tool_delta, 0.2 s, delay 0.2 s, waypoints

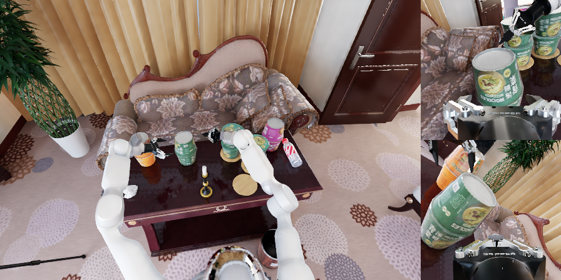R -76 920 924, -75 40 52, 14 -68 72, 0. L -263 933 837, 69 53 49, 48 16 -86, 102. Camera 1111, -2 72 69, 100 3 0

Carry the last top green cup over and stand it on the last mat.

R507467542500499499500 L499502553499500500501
